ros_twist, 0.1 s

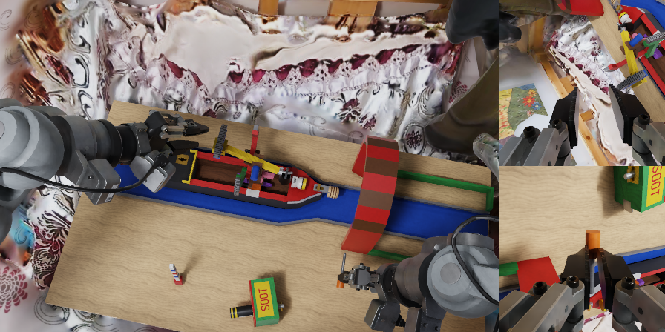R 342 -100 274, 24 41 -88, 6 90 43, 11. L 512 149 477, 43 -61 -66, -45 49 -75, 27. Camera 106 59 1290, 40 1 -92, 3 -100 0

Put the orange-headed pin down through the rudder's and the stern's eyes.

right_twist: {linear: {x: 0.074, y: 0.032, z: 0.066}, angular: {x: 0.27, y: 0.16, z: -0.55}}
right_gripper: {position: 0.000}
left_twist: {linear: {x: -0.018, y: -0.113, z: 0.031}, angular: {x: 0.38, y: -0.41, z: -0.50}}
left_gripper: {position: 0.025}
